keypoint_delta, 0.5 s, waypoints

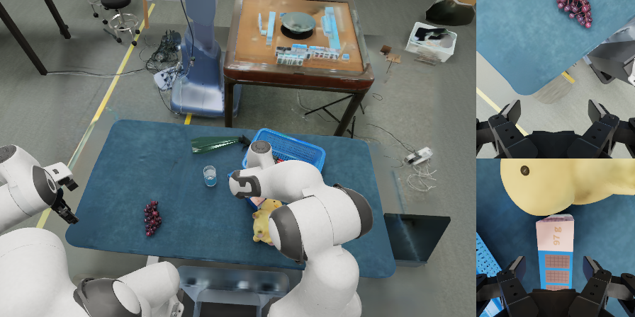R 95 1108 554, 0 100 -1, -76 -1 -65, 71. L -543 886 357, 1 100 -3, 73 -3 -69, 85. Camera 1194, 2 84 55, 100 -2 0

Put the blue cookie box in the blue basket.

R499554498495499508504502512 L500500500500500500500500500
